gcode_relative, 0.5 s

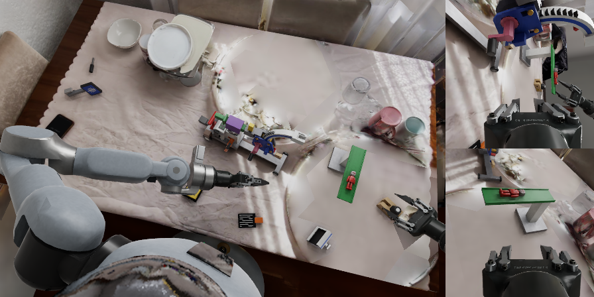R 472 -399 126, 41 58 -70, 91 -27 32, 53. L 350 -29 113, 43 -82 -38, 9 -38 92, 26. Camera 100 -12 1011, 31 16 -94, 46 -89 0

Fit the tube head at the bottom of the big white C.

T1 G91 G1 X4.7 Y-47.2 Z-35.0 A0.9 B10.3 C-3.6 S53.1
T2 G91 G1 X0.0 Y0.0 Z0.0 A0.0 B0.0 C0.0 S26.5
